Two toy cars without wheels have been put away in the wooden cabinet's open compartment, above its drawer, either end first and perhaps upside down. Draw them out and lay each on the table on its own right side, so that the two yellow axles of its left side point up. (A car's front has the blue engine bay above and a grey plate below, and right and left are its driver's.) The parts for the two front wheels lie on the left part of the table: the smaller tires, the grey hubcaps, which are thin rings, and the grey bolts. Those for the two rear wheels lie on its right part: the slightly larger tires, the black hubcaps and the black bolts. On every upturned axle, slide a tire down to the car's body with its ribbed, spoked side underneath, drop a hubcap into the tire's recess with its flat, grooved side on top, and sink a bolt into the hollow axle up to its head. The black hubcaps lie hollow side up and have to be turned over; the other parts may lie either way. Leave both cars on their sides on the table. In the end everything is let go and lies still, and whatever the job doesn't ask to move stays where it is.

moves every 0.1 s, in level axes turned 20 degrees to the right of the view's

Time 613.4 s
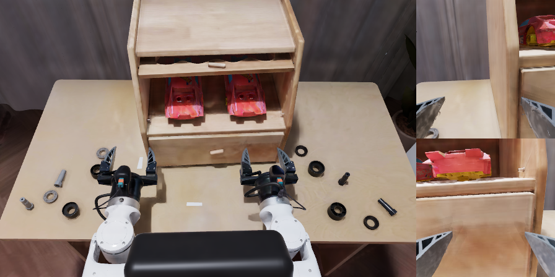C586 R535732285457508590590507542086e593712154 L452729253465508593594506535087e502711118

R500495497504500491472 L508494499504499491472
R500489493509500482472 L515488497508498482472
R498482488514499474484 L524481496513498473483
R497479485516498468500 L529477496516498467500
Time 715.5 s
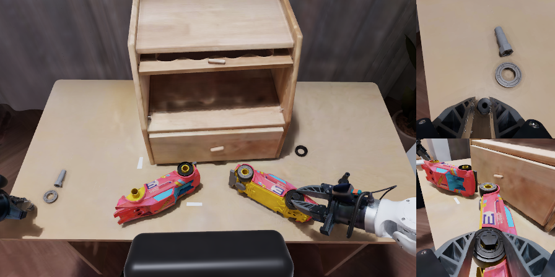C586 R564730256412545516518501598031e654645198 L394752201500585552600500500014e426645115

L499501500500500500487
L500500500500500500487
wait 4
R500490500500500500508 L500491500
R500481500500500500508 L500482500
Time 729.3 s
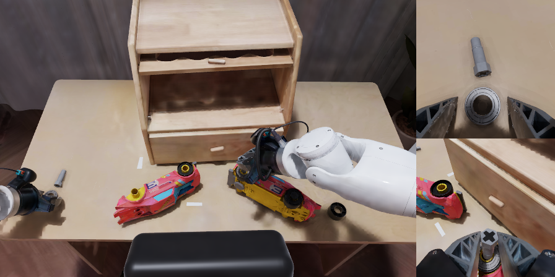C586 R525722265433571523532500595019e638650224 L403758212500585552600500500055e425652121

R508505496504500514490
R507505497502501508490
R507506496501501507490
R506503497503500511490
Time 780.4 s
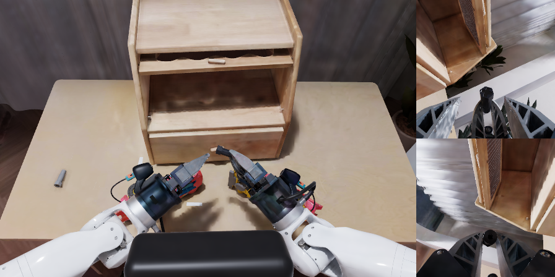C586 R520694250416469544478595523014e643672208 L510695244551479583522409464047e436684126

L505496506499501501490
L508496509500500501494
L511495510
L511497509
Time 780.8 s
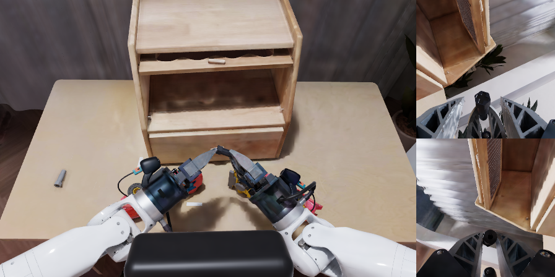C586 R520694250416469544478595523014e643672208 L514693247552479583523410464040e438686129

L509499508
L507500506
L505500504
L502501502
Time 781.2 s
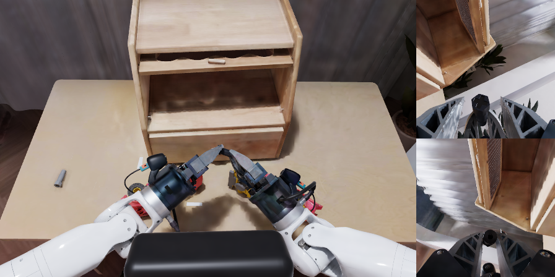C586 R520694250416469544478595523014e643672208 L516692250551479583522410463040e439688131

hold
L501502500
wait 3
L500501500499501500461
L500500500499500500461
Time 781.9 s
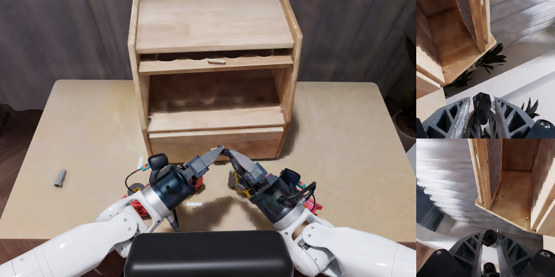C586 R520694250416469544477595523014e643672208 L516693250552480583522409464022e439688132

L499500500500500500475
L500499499500500500482
L500499499500500500482
L500499500500500500482
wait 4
R500501501500500499520
R500501501500500499520
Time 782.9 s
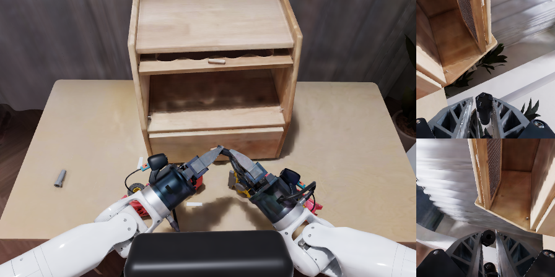C586 R520694250415470544478595523024e643672208 L516692250552480583523409464019e439688132

R500500500500500500515
R499498499
hold
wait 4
R510502501 L492500498
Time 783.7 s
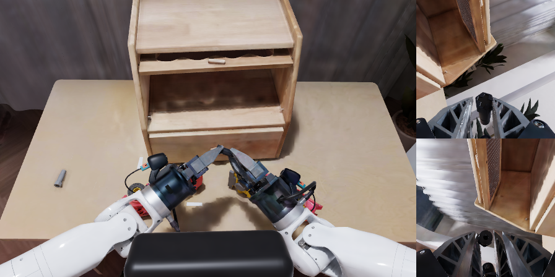C586 R520694250416469544478595523032e643671208 L516692250552480583522409464019e438687131

R519504502 L485499497500501501490
R530509505502499495500 L475502492499502509490
R537511507504498491500 L469506487498504517490
R541512511509498483500 L467508483497506523490
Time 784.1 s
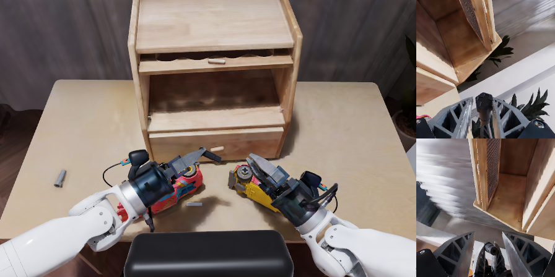C586 R532697252412475541486595527032e648661206 L505695245559492581536413465019e432676126

R542512513512497477500 L468510481497507525490
R542510517514496473500 L467511480497507526490
R542510518516495472500 L467512479497507527490
R543509519516495471500 L467512479497507527490
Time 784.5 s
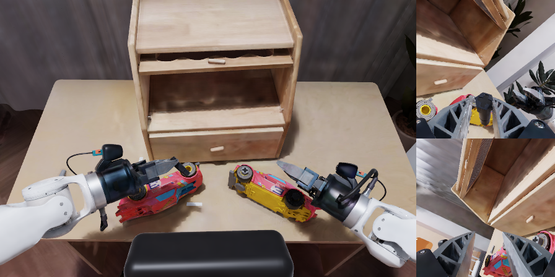C586 R549702257405503531518587546032e653642201 L491701236564521574563431464019e426657120

R543509519516496471500 L467512480496507527490
R543508519516496472500 L467512480496508527490
R543509519516496472500 L466511480497508527490
R543509519516496472500 L466512480497507526490
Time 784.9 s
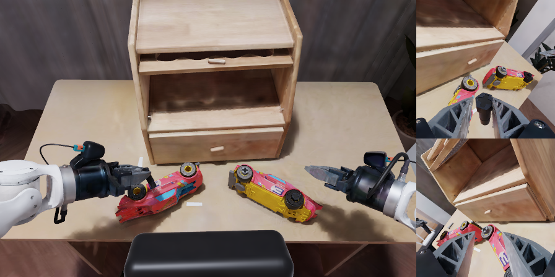C586 R567707264411535529545560566032e654628195 L477707228558550565581458460019e426643115

R543508519515496472500e494470493 L467512480496507526490
R544508519515496471500e493471495 L471514481496507526490
R544510518515495471500 L474515484497507526490
R537508515513496475500 L483517489497507522490
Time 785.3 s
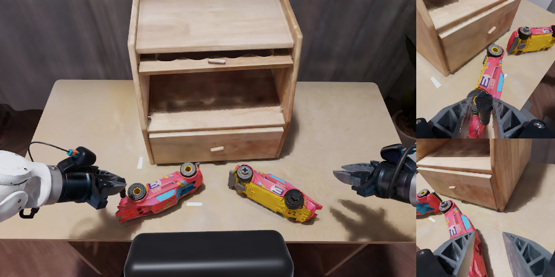C586 R584711271429561535557521579032e651618192 L464714220540573556587488453019e427636112

R533506514512497478500 L490517493497506519490
R523504508508497485500 L498515497499504511490
R515503505505498490500 L502512500500502504490
R508502503502499495500 L501507500
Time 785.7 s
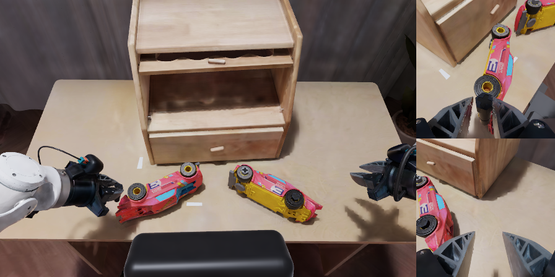C586 R593712275441570540557501582032e650614192 L463719219532579553586500448019e427638113

R502501500 L501503499
hold
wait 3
L502500503
L503500505499500501490
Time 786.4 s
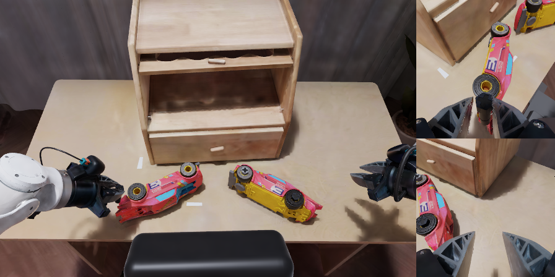C586 R593713275441571539557501582032e650614192 L463720219531579552586500449019e427640114

L503500506
L503499507499500501490
L503499507
L503498507
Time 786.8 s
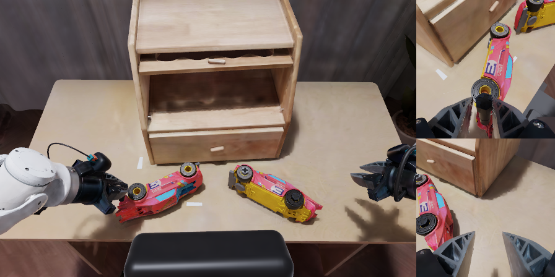C586 R593713275441571539557501582032e650614192 L465720221531581551586500449019e426644116

L502499506500500501490
L503499507499500501490
L503498507
L503499507499500501490
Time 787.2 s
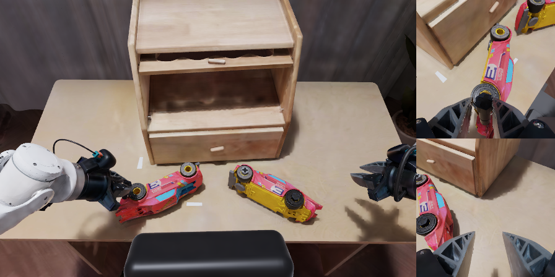C586 R593713275441571539557501582032e650614192 L466721223530582549586500449019e425648118

L503499507
L504498507
L502499506499500501490
L503499506
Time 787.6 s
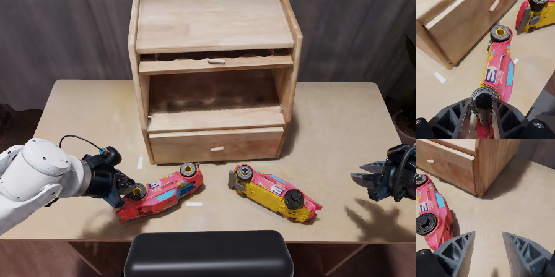C586 R593713275441571539557501582032e650614192 L467721225529583548586500448019e425653120

L503498507
L503499506499500501490
L503500507
L503499507
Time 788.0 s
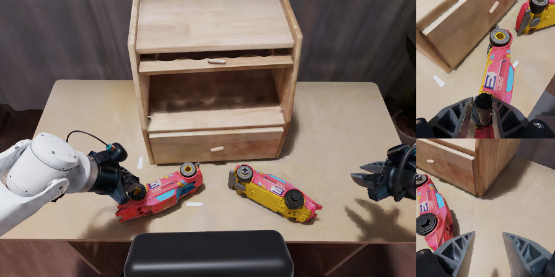C586 R593713275441571539557501582032e650614192 L469720227528584547586500448019e425657123

L502501505
L502503505
L502504504
L501505502e499497505
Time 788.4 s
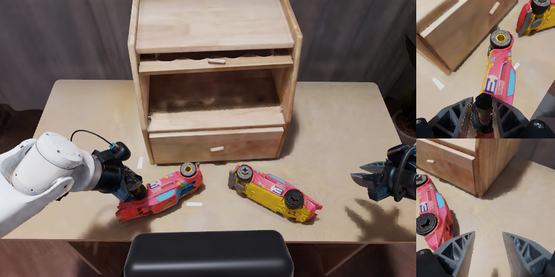C586 R593713275441571539557501582032e650614192 L470722229528584547586500448019e425659125

L500505501e498495504
L499505499
L499504500
L499503501
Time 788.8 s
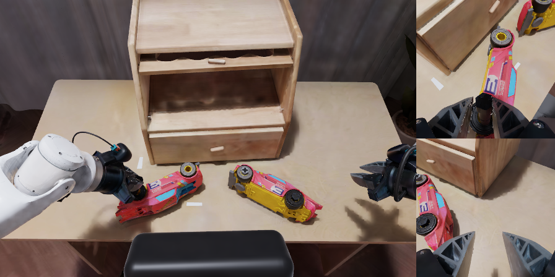C586 R593713275441571539557501582032e650614192 L470723229528584547586500448019e425658125

L500504501
L501504501
L499503499504500497490
L498502496509500494490
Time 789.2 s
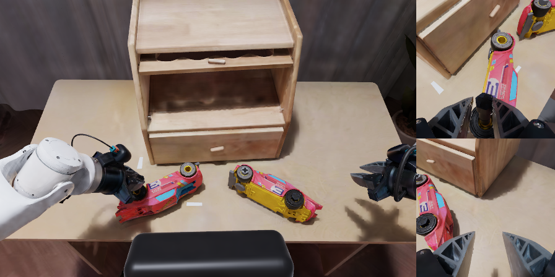C586 R593713275441571539557501582032e650614192 L470723230531580552586501448019e425656124

L496503492511499493490
L497504492511500493490
L498504493507500495490
L497505494506500496490
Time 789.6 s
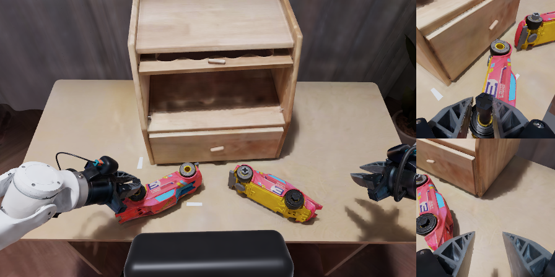C586 R593713275441571539557501582032e650614192 L469724228538568563586500448019e426649117

L497505495509500495490
L496506494508499495490
L497508496503499497490
L498509498
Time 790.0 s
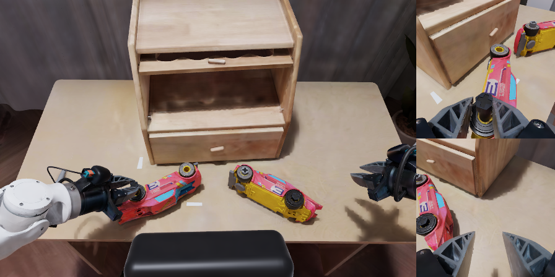C586 R593713275441571539557501582032e650614192 L468726227541560569586500449019e426647116

L499507500
L500506500
L500507500
L500507500
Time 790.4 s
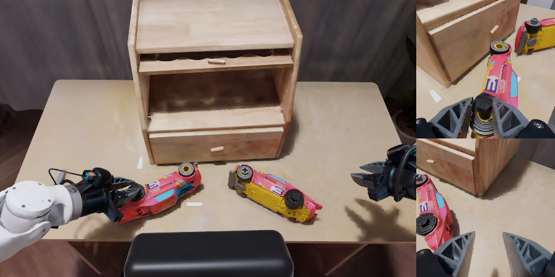C586 R593713275441571539557501582032e650614192 L468728227541560569586500449019e426648116

L500508499
L501508499
L501506499
L500503499
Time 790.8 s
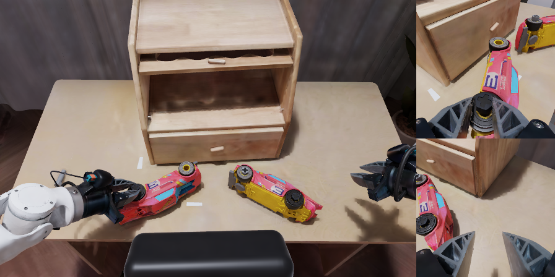C586 R593713275441571539557501582032e650614192 L468730227541560569586500449019e426650117

L500502499
L500502499
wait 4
L500501499500500500514
L500501499500500500513
L500500500500500500510
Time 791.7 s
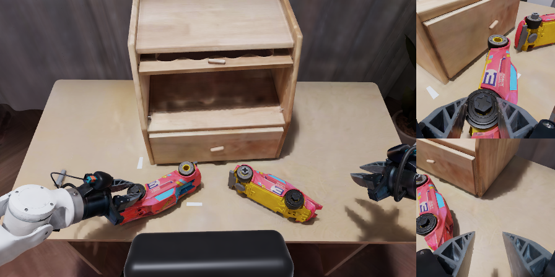C586 R593713275441571539557501582032e650614192 L468731226541560568586500449030e426650117

L500498502
L500498502
L500498502
hold
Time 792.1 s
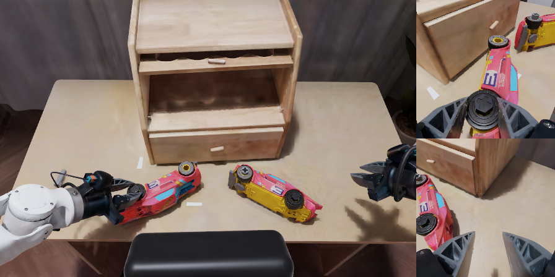C586 R593713275441571539557501582032e650614192 L468731226541560569586500449030e426649116

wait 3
L500491500500500500506
L500482500500500500506
L495475499501504504500
L491474499501508507500
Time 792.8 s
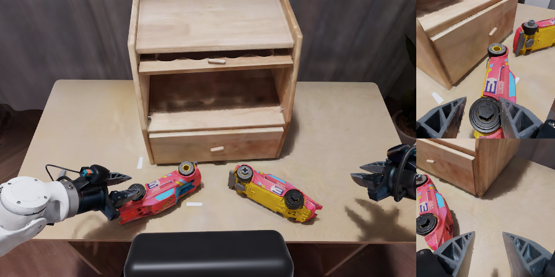C586 R593713275441571539557501582032e650614192 L467724226541561567584503446035e426645115

L479482499502515514500
L472490499503520519500
L461496499504523523500
L459498500504526525500
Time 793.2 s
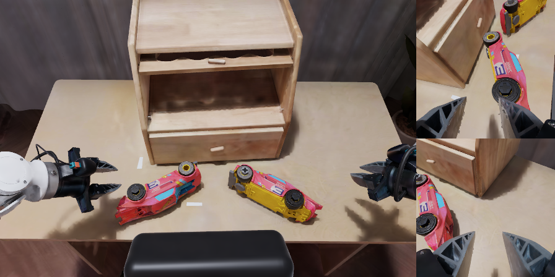C586 R593713275441571539557501582032e650614192 L455720225542571556557527422035e426644115

L458499500504525525500
L459498501505525525500
L461503500504526525500
L463506500504526524500
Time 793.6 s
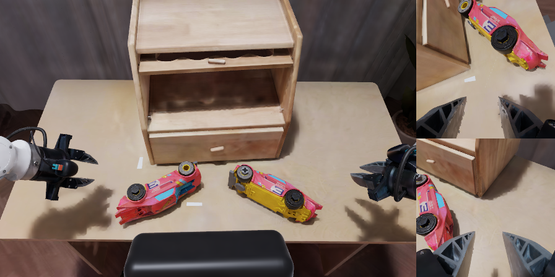C586 R593713275441571539557501582032e650614192 L439721225533583545508545411035e425648119

L465512499504526524500
L466517499504526525500
L469522499503526525500
L471524498503526524500
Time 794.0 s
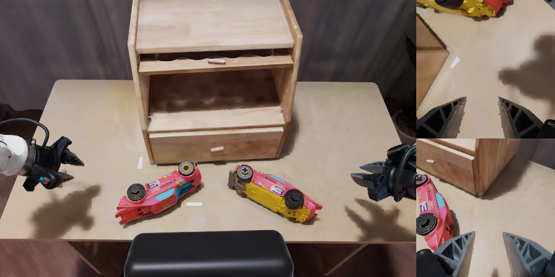C586 R593713275441571539557501582032e650614192 L425728225517590541456544422035e425652122

L472525498503526524500
L471526496503526524500
L472526496502526524500
L472527495502526524500
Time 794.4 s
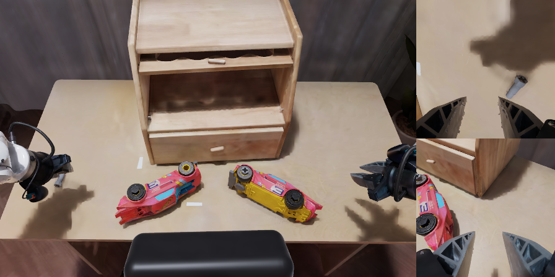C586 R593713275441571539557501582032e650614192 L412738225499590543416522450035e425655122

L477524496502523520500
L479522495501520518500
L484516497501514513500
L490512496500509508500
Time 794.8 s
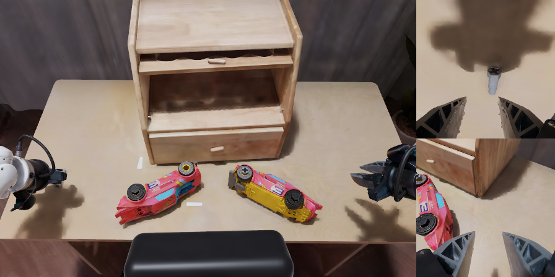C586 R593713275441571539557501582032e650614192 L404745224489588547403502474035e425656122

L495506498500504504500
L499503498
L500502499
L500502499
L500502498
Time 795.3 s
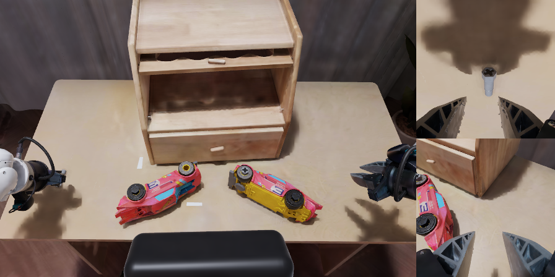C586 R593713275441571539557501582032e650614192 L403746224488587547403500476035e425656122

L501501499
hold
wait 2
L498504500
L496509501
